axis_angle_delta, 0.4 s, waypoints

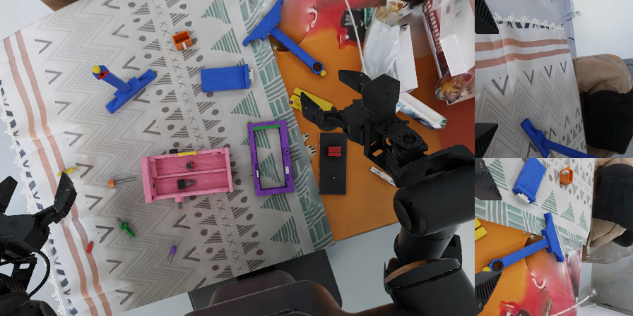R 365 -283 120, 70 21 -68, 23 -97 -6, 92. L 369 356 122, 78 -18 -60, -23 -97 -2, 108. Camera 271 -55 808, -1 -1 -100, -31 -95 1

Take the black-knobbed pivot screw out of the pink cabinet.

right position: -2.2 6.1 0.4; rotation: 0.07 0.97 -0.22 11.1; gripper: 8.3
